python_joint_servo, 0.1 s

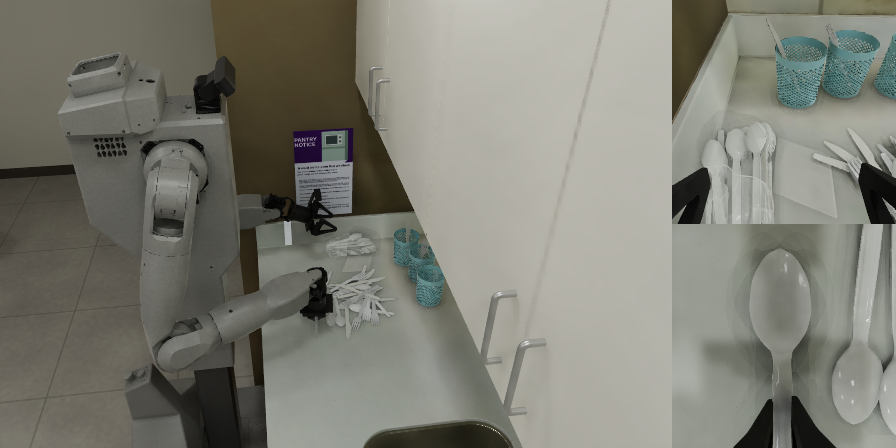R joints 12 -16 19 112 63 -29 86, 351 -87 28, 2 30 -95, 99 -11 -1, 10. L joints -30 3 2 -125 3 27 1, 449 233 171, 93 -2 -37, -2 -100 1, 89. Camera 201 -1470 1340, 13 82 -56, 99 -15 0
right.servo_j([0.214, -0.274, 0.336, 1.956, 1.097, -0.508, 1.507])
right.gripper.move(0.010)
left.servo_j([-0.528, 0.046, 0.036, -2.185, 0.060, 0.467, 0.011])
left.gripper.move(0.089)

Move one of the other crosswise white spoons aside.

right.servo_j([0.221, -0.272, 0.338, 1.944, 1.093, -0.500, 1.488])
right.gripper.move(0.024)
left.servo_j([-0.525, 0.047, 0.038, -2.188, 0.062, 0.473, 0.013])
